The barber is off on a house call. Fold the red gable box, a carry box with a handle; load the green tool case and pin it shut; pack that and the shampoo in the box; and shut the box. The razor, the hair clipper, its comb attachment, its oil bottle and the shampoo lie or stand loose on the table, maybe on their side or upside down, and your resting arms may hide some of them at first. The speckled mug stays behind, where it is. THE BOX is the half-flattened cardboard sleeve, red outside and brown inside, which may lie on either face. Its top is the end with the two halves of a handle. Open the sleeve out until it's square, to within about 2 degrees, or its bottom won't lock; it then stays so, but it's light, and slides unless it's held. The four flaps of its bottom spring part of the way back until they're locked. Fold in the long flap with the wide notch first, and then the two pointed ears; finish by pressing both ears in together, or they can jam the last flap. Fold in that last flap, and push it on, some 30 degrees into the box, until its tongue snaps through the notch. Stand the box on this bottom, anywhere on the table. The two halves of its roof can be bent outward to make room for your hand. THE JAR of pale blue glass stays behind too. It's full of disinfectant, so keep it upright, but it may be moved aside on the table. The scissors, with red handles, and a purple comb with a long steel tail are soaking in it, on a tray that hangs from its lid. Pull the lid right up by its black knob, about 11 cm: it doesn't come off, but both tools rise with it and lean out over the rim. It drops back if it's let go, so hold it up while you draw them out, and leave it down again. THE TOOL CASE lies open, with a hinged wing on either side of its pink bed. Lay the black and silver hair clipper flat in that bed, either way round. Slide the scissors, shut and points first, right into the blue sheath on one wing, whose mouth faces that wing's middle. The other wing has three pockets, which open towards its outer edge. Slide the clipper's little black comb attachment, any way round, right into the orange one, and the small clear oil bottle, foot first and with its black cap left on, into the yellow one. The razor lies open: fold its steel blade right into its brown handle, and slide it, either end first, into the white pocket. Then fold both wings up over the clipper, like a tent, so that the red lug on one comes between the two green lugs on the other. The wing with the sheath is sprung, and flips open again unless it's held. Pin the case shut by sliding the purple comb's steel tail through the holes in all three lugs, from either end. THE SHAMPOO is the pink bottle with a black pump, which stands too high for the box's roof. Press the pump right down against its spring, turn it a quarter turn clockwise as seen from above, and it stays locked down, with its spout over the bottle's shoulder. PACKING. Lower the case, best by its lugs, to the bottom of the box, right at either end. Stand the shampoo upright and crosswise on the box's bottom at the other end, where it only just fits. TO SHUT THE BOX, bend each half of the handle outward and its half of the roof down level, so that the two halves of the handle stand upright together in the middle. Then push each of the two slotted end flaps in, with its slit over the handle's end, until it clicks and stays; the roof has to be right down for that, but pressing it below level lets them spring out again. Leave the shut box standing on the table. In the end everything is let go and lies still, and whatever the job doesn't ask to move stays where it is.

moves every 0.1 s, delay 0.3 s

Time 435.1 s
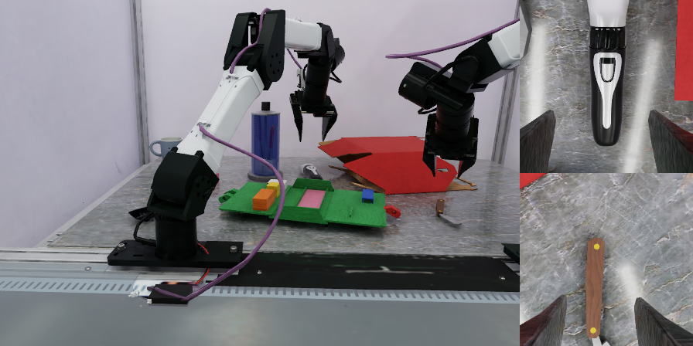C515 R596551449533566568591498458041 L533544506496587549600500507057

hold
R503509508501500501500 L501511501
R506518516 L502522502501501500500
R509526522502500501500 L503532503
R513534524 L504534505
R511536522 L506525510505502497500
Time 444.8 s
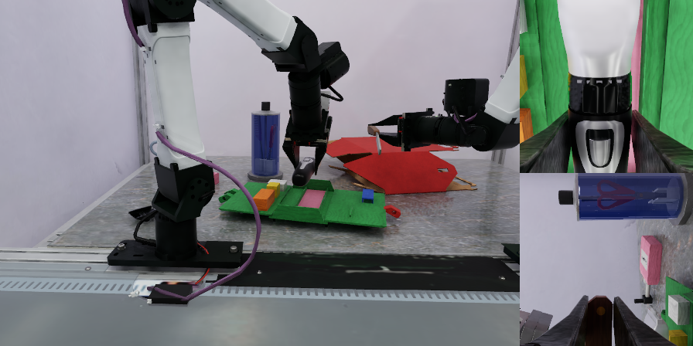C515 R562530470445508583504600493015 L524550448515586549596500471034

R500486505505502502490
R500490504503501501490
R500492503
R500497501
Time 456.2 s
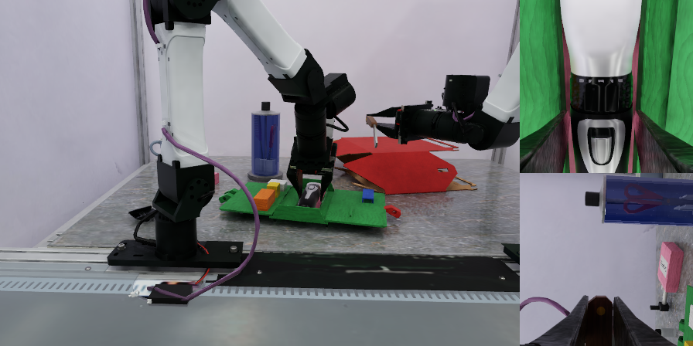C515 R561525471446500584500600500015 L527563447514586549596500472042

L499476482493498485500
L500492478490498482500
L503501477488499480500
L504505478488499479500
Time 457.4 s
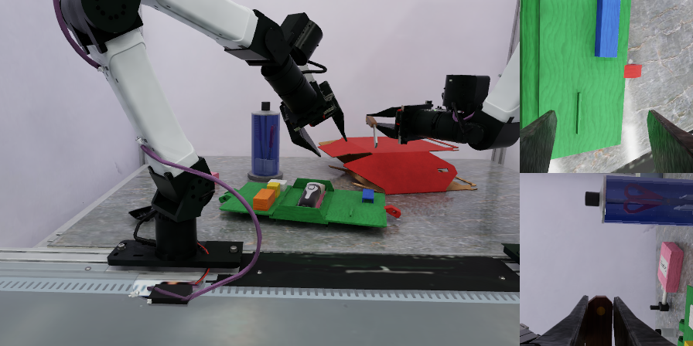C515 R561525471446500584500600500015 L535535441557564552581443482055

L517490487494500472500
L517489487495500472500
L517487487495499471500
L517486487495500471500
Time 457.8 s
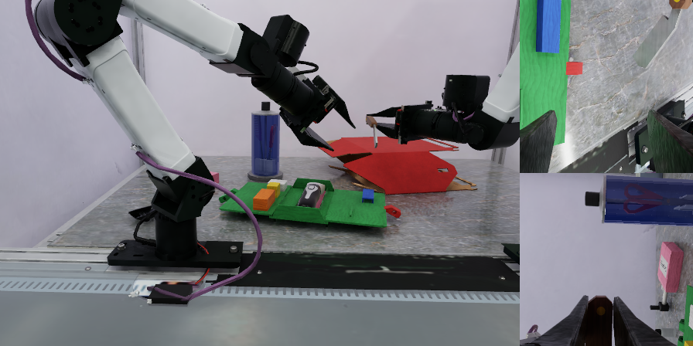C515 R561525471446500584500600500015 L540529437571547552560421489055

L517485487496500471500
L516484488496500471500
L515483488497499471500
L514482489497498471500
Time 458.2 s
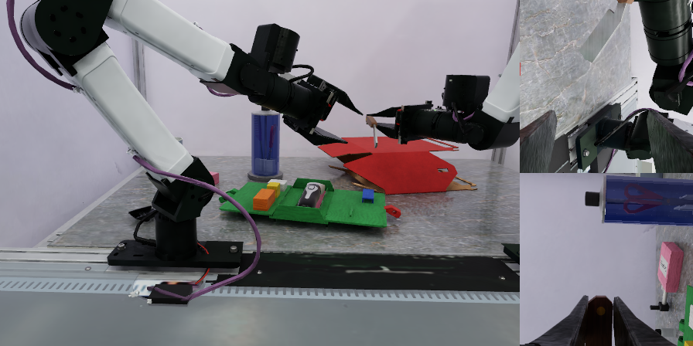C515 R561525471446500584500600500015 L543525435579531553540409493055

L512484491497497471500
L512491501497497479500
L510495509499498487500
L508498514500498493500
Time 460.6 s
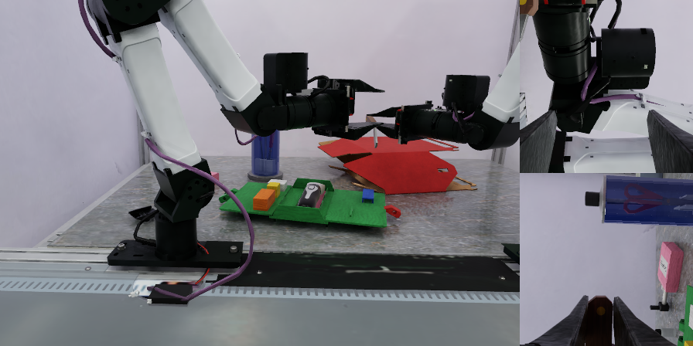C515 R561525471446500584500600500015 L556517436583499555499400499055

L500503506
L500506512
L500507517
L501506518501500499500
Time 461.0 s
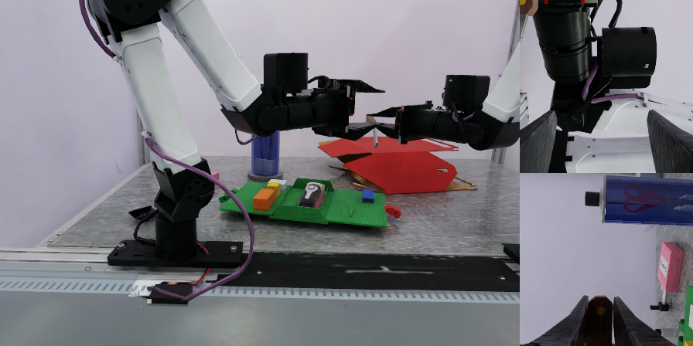C515 R561525471446500584500600500015 L556517436583498555499400499055

L502500510
L502495504502501497500
L502500502502501497500
L502506506502501497500
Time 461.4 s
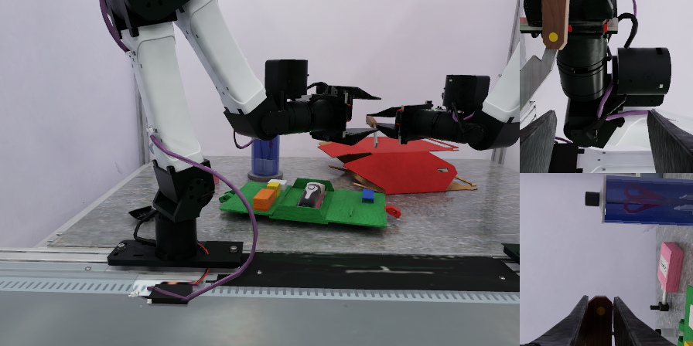C515 R561525471446500584500600500015 L556521442582501557501400500055

L502515511
L501519513
L501513515
L501509517
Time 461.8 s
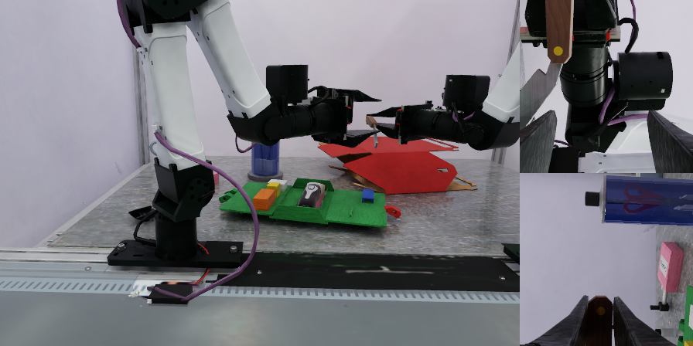C515 R561525471446500584501600500015 L557524444583499556500400499055

L502502520
L502497521
L502494515
L501492513
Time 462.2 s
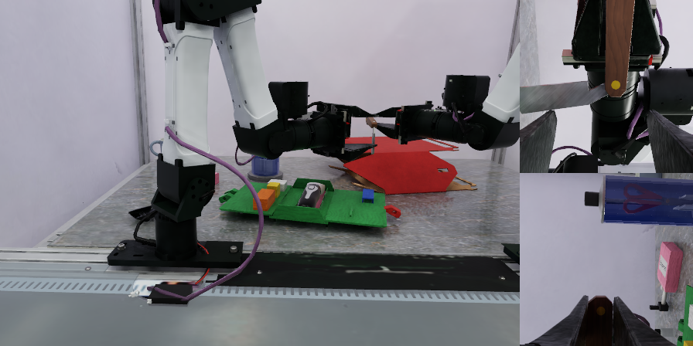C515 R561525471446501584501600500015 L558530450583500556500400500055

L501491511
L501491512
L501493511
L501497508
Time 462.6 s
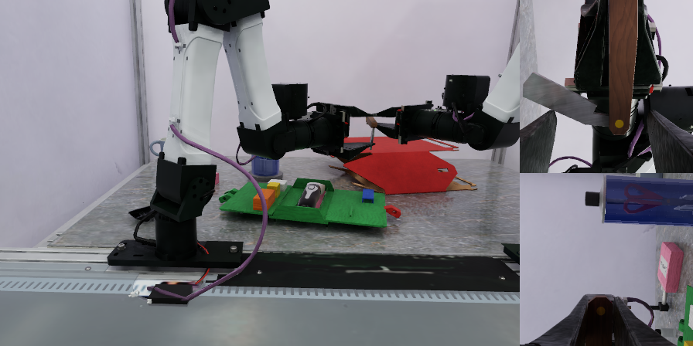C515 R561525471446500584500600500015 L558529454583498555499400498055

L501501507498500501486
L501503507498500501486
L501503508498499501490
L501502508
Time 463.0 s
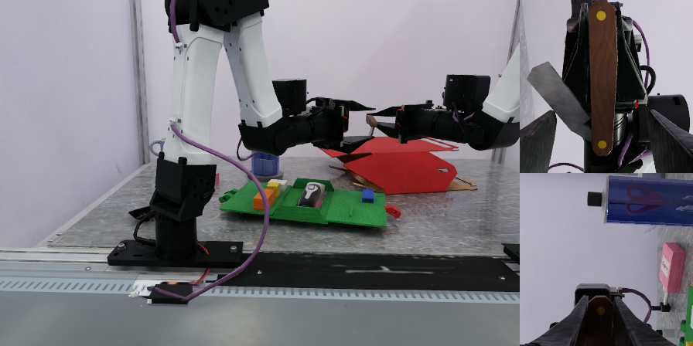C515 R561524471446500584500600501015 L558527457583496556497400496052

L501502506
L500503505
L500503504498500501460
L499502503498500501460
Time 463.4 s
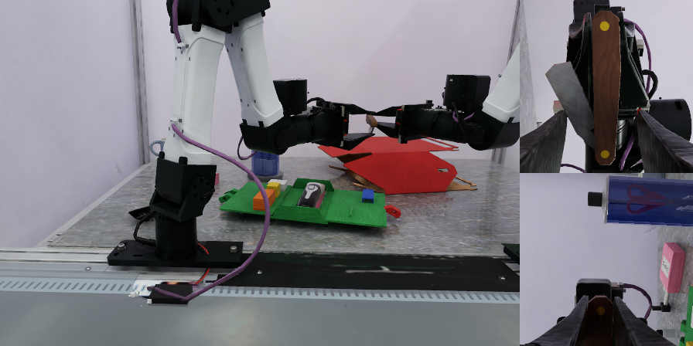C515 R561524471446500584500600501015 L559527458583496555498400497042

L500501503498499500471
L500501502498499500483
L500501502498499500483
L500501502498499500483
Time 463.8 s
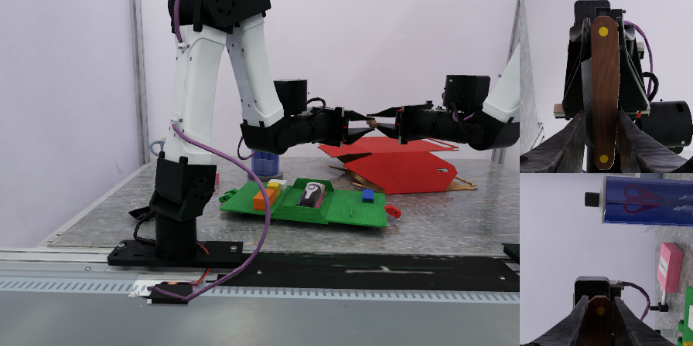C515 R561525471446500584501600500015 L559527459583497555498400497018

L500501502
hold
hold
hold
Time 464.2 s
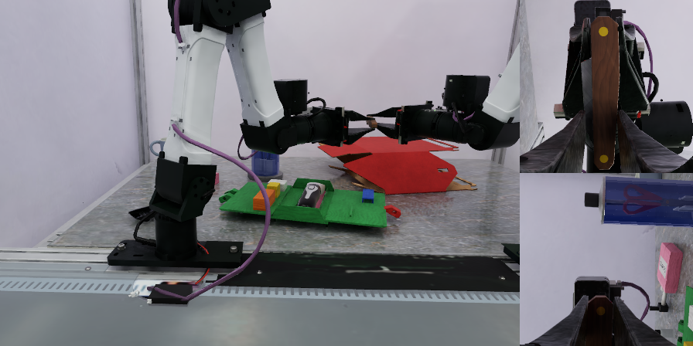C515 R562525471446501584501600500015 L559528459583497555498400497018

R500498500
R500498500
R500498500
R499498500
R499498500
R499498500
R500498500
R500498500
R500498500
R499498499
R499498499
R499498500
R500498500
R500498500
R499498500
R499498500
R499498500
R500498500
R500498500
R500498500
hold
R499498500 L499500500500500500519
R499498500 L499500500500500500519
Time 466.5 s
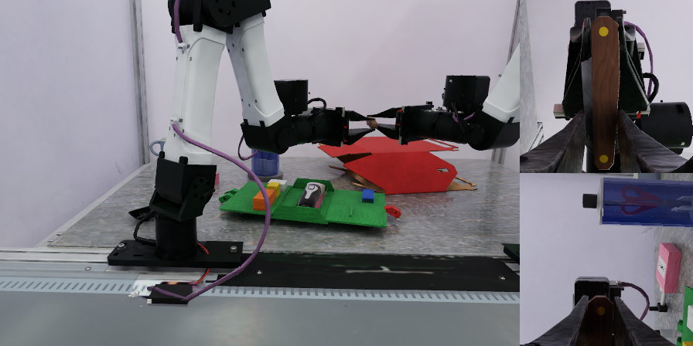C515 R562526471446501584501600499015 L559528459583498555498400498018

R500498500 L499500500500500500517
R501500502 L502498495502503500500
R502501503 L503497492502505500500
R502502503 L504497492502506500500
R502502503 L503497492502505500500
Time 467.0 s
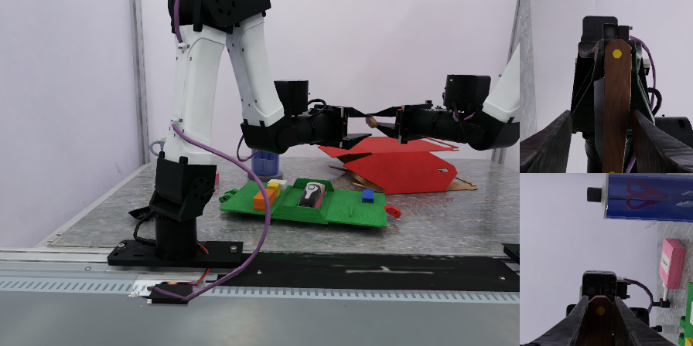C515 R561525471444500583500600501015 L558529461580499560499400500036

R502502502 L496497489502504500500
R502502502 L489497487502503500500
R501502502 L475499480502502501500
R501502501 L465505475502502502500
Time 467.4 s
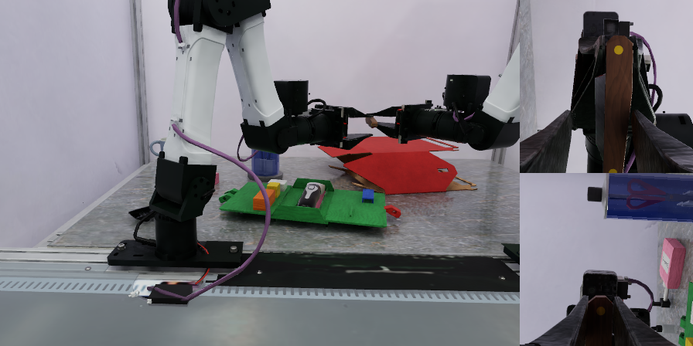C515 R561525471445500583500600501015 L558529460582499558499400500036

L459509471502502503500
L471507478502502502500
L471509481505505508500
L468512484507509513500
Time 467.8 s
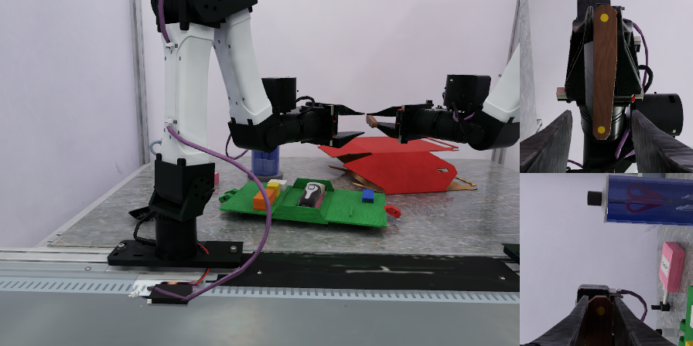C515 R562525471446500584500600501015 L549527455582499557499400499036

L469517486506509514500
R491502499504496495490 L467525483505511518500
R482504498508492489490 L468535479503514522500
R482504498508492490490 L476537479500512520500
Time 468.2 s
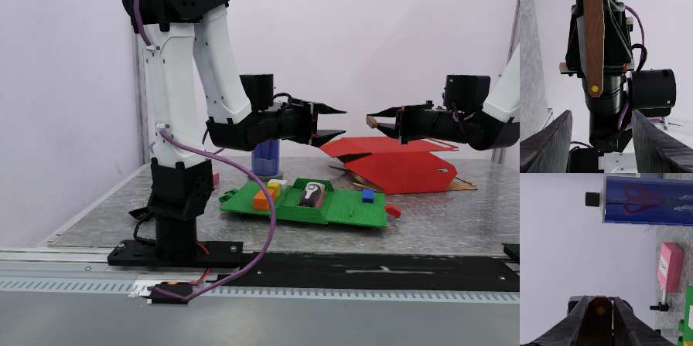C515 R562525471446500584501600500015 L540525454583497555502400492036

R476509496509488486490 L474536480500512520500
R473516494509486483490 L475538479500513520500
R468518494511484479490 L471539479499514521526
R466518493512482478490 L468532483501513520526
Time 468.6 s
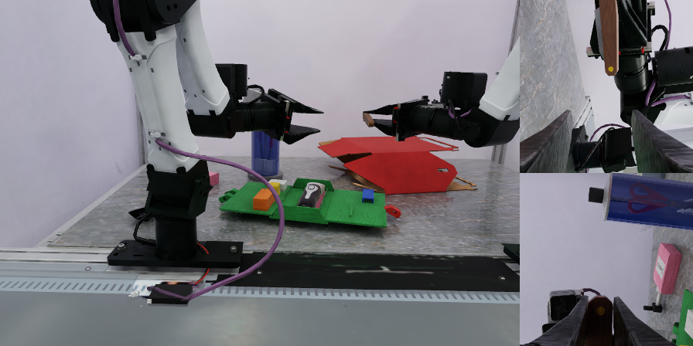C515 R559523472443498582507599507015 L529526453587504550517403480036

R465520491512482477490 L473526482502514518519
R466522491512482476490 L475524482502514517500
R467524490512482476490 L476524480500514516500
R467525491512482476490 L476524480499513515500
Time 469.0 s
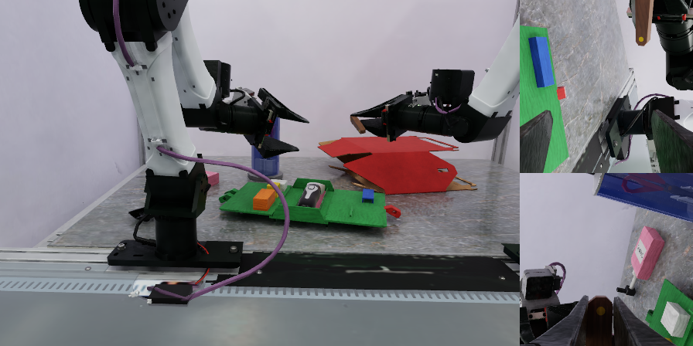C515 R551524472434500575521596519015 L520532451588517545531408475061

R468527491512482475490 L477522480500513514500
R468528491512482475490 L477521479500513513500
R469528490512482475490 L477521478499513513500
R470528490512482475490 L476521477498513512500
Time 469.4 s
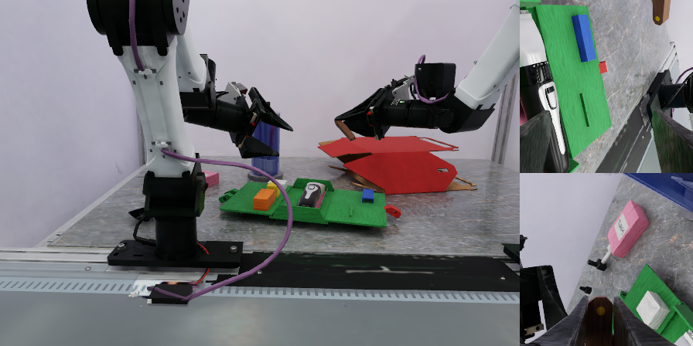C515 R541526471423506563537585537015 L510535450587530539544417465061

R471529490511482475490 L473522476498514513500
R471530490511482475490 L472521474499515513500
R472531490511483475490 L467520473500516515500
R473532489510483476490 L464520472502517516500
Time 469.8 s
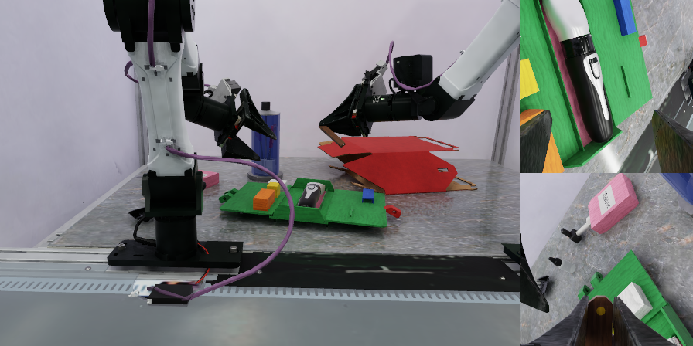C515 R532529470416515553547570554015 L501539449584541535553427457061

R481530490507486481490 L474517474500514513500
R483529491507487481490 L473518473500515513500
R482528491507486480490 L471517472500516515500
R484524492506488483490 L474514477499513512500
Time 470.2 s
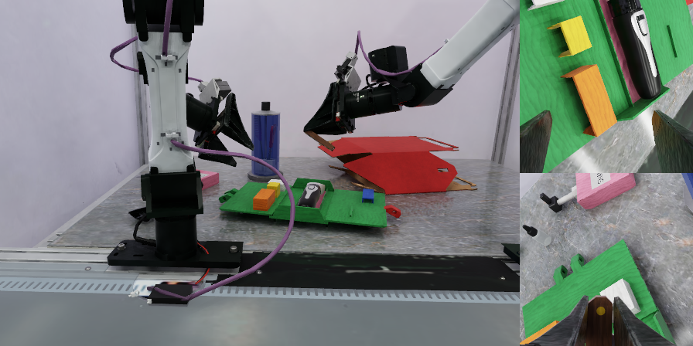C515 R523532469414526543550552569015 L488542447580552531560440447061

R481523492507487483490 L470514478499513513500
R482526491507487481490 L469515476499514514500
R485526494505489484490 L475513478498512511500
R483527493506489482490 L471513478498512512500
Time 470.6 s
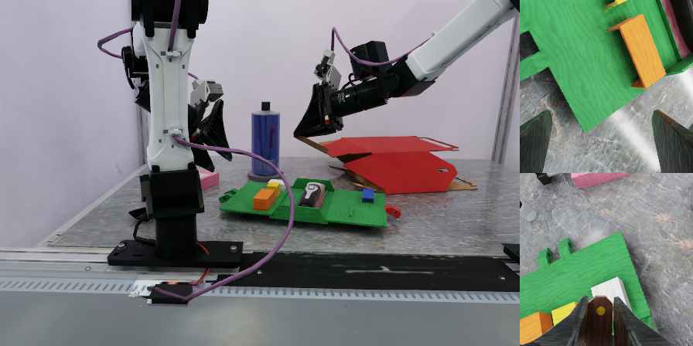C515 R518534468414535537549539578015 L479546445574562528562454436061

R483528492507488481490 L470514477499514513500
R486525494506490483490 L476512479497512510500
R484525493507488482490 L472513479498512511500
R485527492508488480490 L471513479499514512500
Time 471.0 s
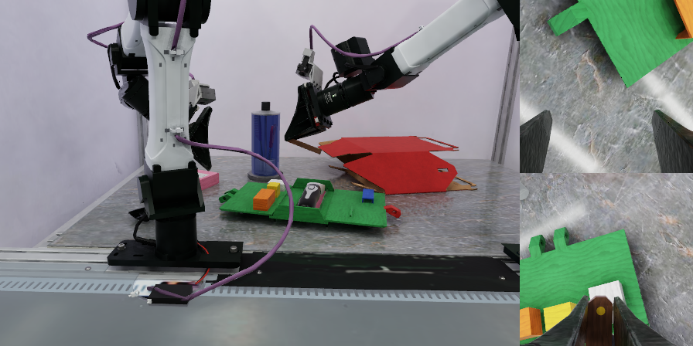C515 R512536468416544532546526585015 L468548443565572526563470428061

R487526495506490483490 L476511480498512509500
R487527493506490483490 L475512480498512510500
R490528492505490483490 L478512481497512509500
R489526495506490483490 L478512481498511508500
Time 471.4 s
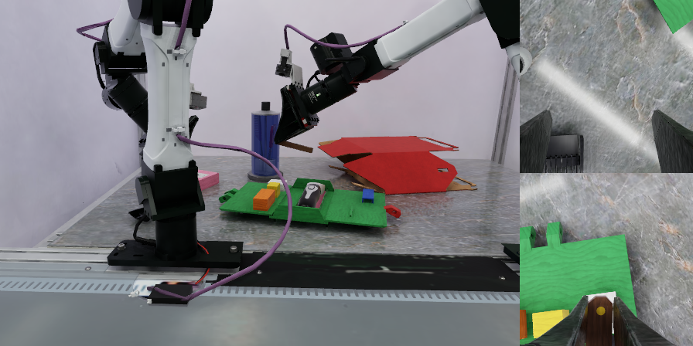C515 R505537468419552528539511591015 L456551441554580527560485422061

R492523495504492486490 L486510484497508505500
R498522494501495490490 L489510486497508504500
R503521494499497492490 L492510488497508503500
R503519496498498495490 L493510488497507502500
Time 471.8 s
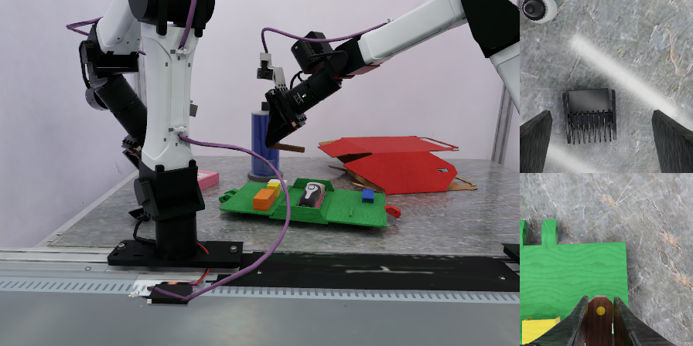C515 R501539468424559526532500595015 L448553438546585526556495417061

R501517496498498496490 L494510488496505501500
R500516497498499497490 L497510488496505500500
R500515496498499497490 L499510488496504499500
R500511497498499498490 L499510487496504499500
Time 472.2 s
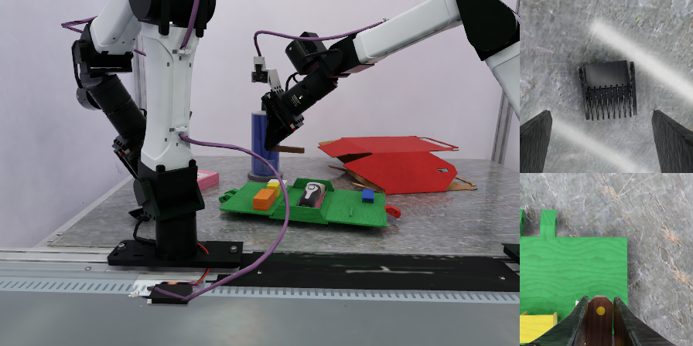C515 R502541467426562525531498595015 L443554438541588526551502414061

R499505497 L500510487495504498500
R499500498 L503510487495504498500
R498498498 L506510488494503496500
R498498499 L509510489494502495500
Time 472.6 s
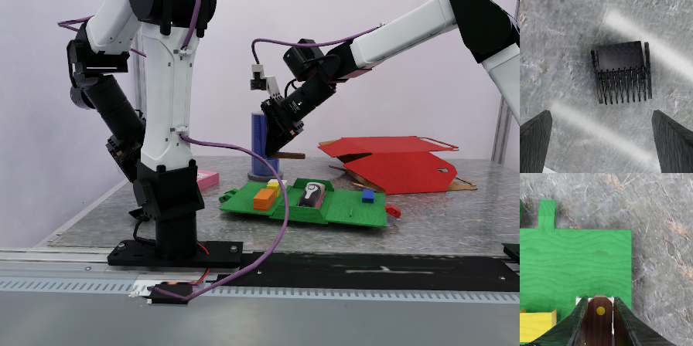C515 R502545466428565523530499595015 L439554438537589527548507413061

R499498499 L510509488494501494500
R499498500 L511509488494501494500
R499498500 L511509488493500493500
L512509488493500494500
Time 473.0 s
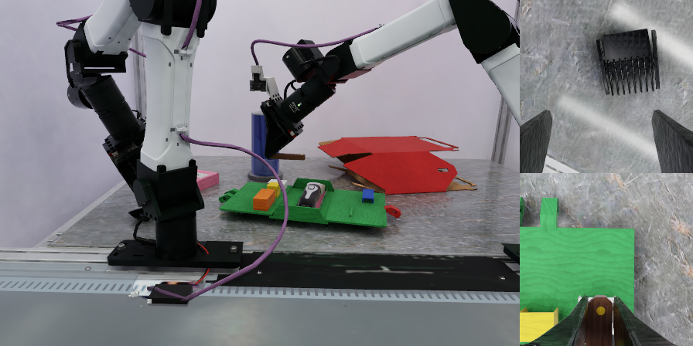C515 R502545466428565523530499595015 L438554438535590527546508412061

L511508489494500494500
L510505491496500496500
L507502494497500497500
L504501497
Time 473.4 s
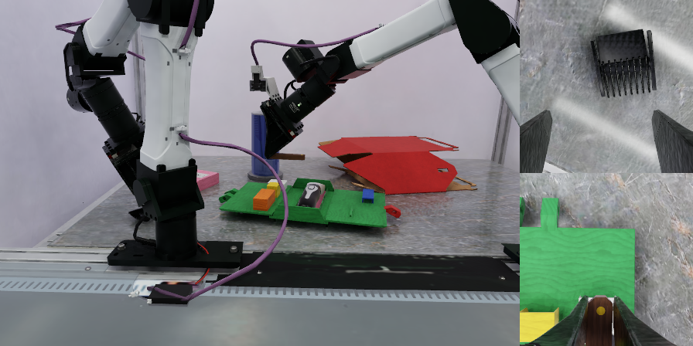C515 R502545466428565523530499596015 L439556436538589524546504411061

hold
hold
hold
hold
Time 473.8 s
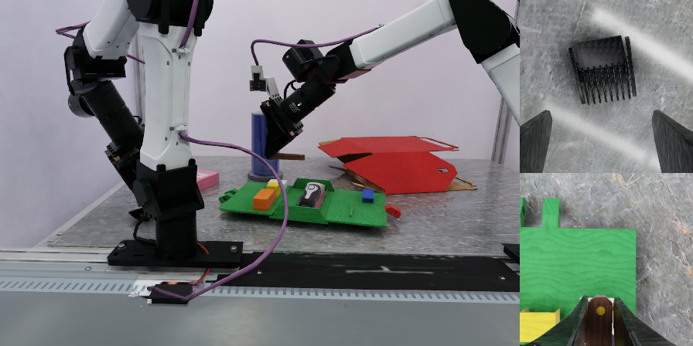C515 R502545466427565523529499596015 L441556435540589522546501411061

R486503504 L499508500503494496500
R472507507 L499517499506489492500
R460512509 L500527500508487491500
R459521506 L498530507510487492500
R466530503497501496490 L496520513510492496500
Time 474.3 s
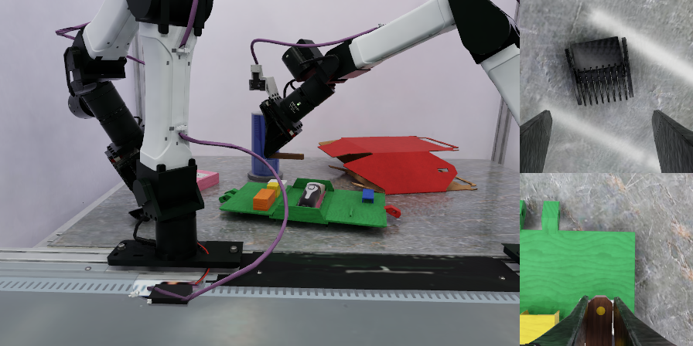C515 R500544467427564523529499596015 L441558434541588522548499412061

R474532504497502496490 L493508516510495499500
R485528504497503496490 L492500516509496502500
R493527504497504496490 L494500514507497502500
R498524503498504496490 L495502511506498501500
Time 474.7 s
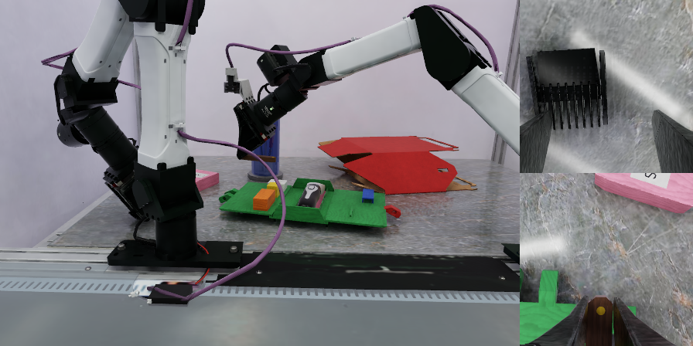C515 R483549470424561522525498597015 L442567431547584528557495418061

R498522502498503497490 L496502510506498501500
R498521501498503497490 L497503509505498500500
R498519501499503498490 L498503509505498500500
R498516501499503499490 L497503509505498500500
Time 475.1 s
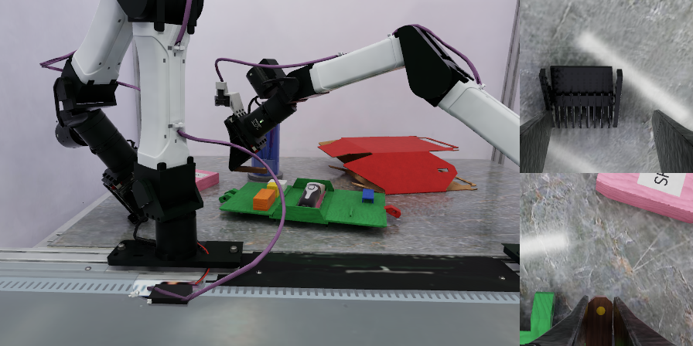C515 R481554471425563521526499597015 L441567432546584530558498418061

R499511502500503499490 L497501509505498500500
R499509502500503499490 L497503509505498500500
R500509502500503499490 L497505509505498500500
R501508502499503499490 L498507508504498500500
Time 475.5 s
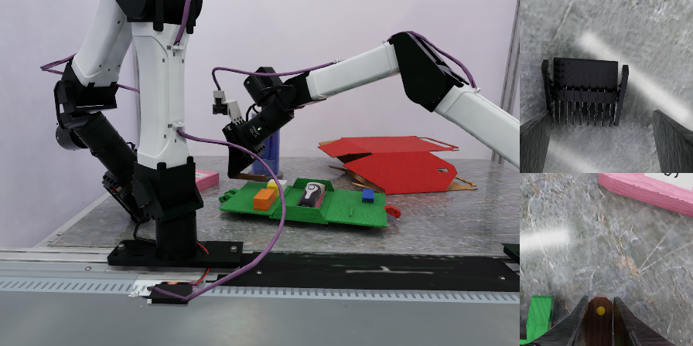C515 R480558471426564521526499597015 L441569432545584530558498418061

R500507502500503499490 L497506508504498500500
R500507502500503499490 L497503509505498500500
R500506502 L497503508504498500500
R500505501 L497503507504499500500
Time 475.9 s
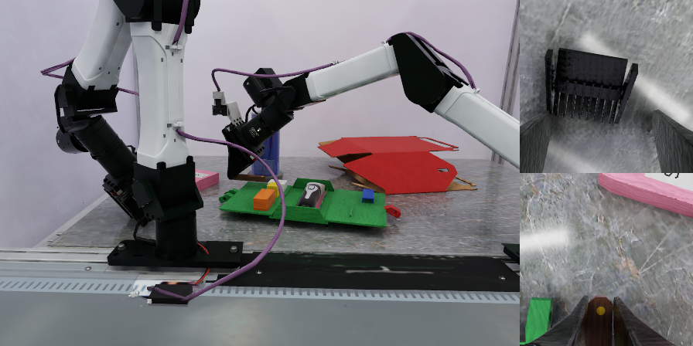C515 R480559471426564521526499596015 L441570432546584531558498418061

R501502500 L497503506503499500500
L497503506503499500500
L497503506503499501500
L497503506503499501500
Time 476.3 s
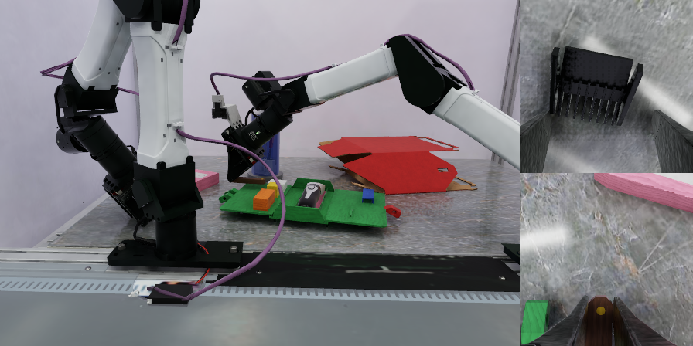C515 R480561471427565522529499596015 L441570433546583532558499419061

L497503506503499501500
L497503506503499501500
R501501499499500501490 L497497506503499501500
R501502499 L497491506503499501500
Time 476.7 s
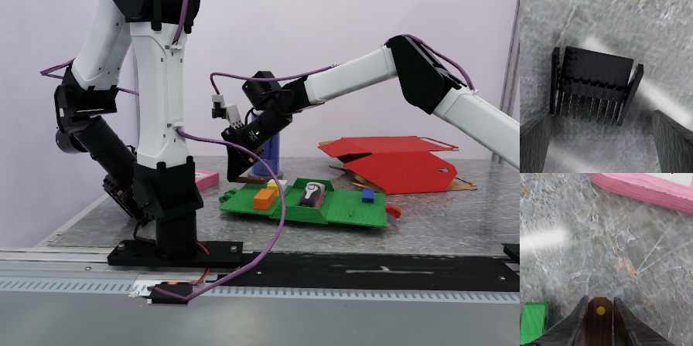C515 R480561472427564523529499596015 L441570433546583532558499419061

R501503499500499502490 L497482506503499501500
R501501500 L497473506503499501500
R500496500501499503490 L496474506503499501500
R500494500 L495478508504499502500
R501493500 L496486506503499501500
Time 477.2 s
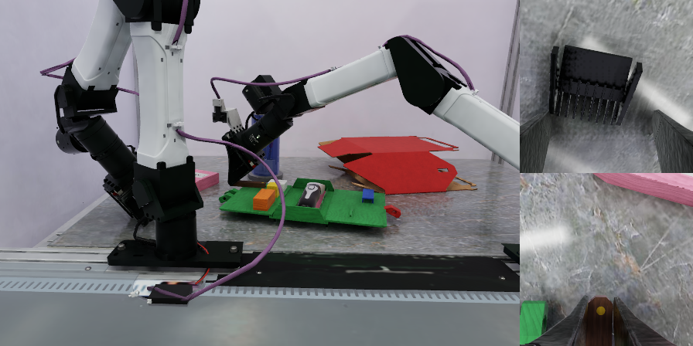C515 R480564471427564523529499596015 L442569432547583531558497419061

R501492500 L497490506503499501500
R505493499 L495490507504499502500
R509493498 L494490508504499502500
R512494497 L494491508504499502500
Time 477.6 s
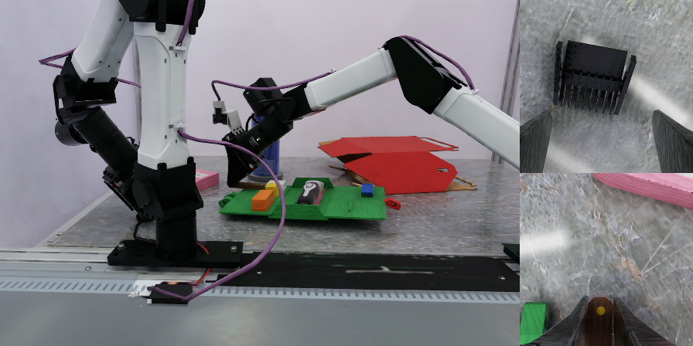C515 R480564471426563523529499596015 L442566432547583531558497419061

R514496497 L495493507503499501500
R515497498 L499496504
R516498498 L501499502
R518498497
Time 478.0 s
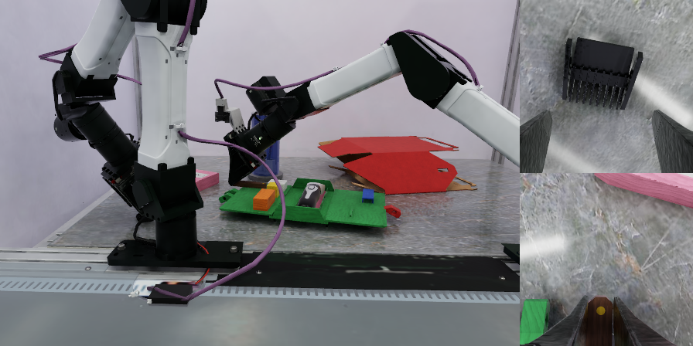C515 R481563471425562524529498596015 L441564434545583533558501419061

R518497497
R516497499
R516497500
R517497500
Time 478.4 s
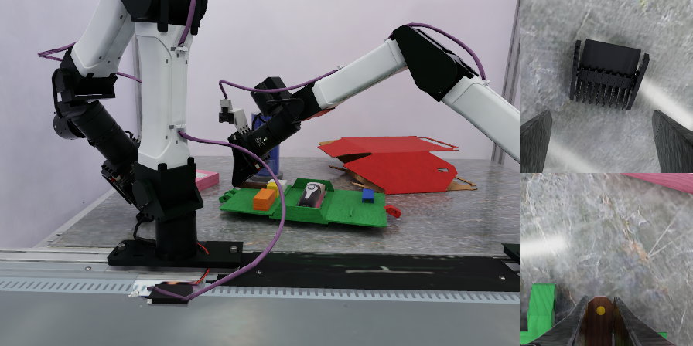C515 R483563469425561523529498596015 L441563434545583534559501419061

R519497500
R518497500
R516497500
R515497501
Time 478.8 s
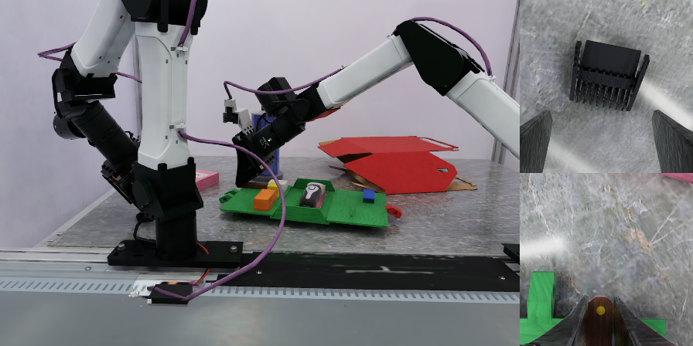C515 R486563468424561524528498596015 L441563434545582534559501419061

R515497501
R513497501
R511497501
R510497501
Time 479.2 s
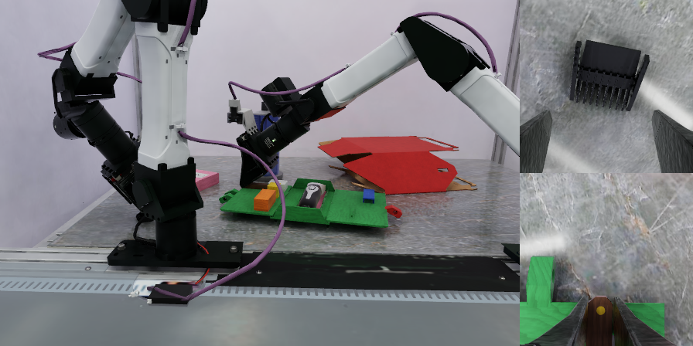C515 R488563467424561524528498596015 L441563434545582534559501419061

R510497502
R509497502
R507497502
R504496502
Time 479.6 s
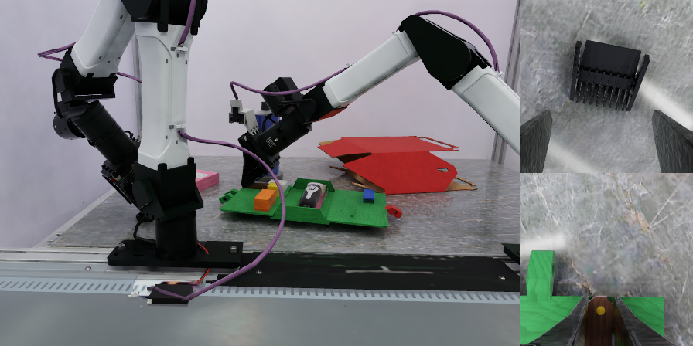C515 R489563467424561523528499596015 L441563434545582534559501419061

R501497501
R499497501
R499497501
R499497501
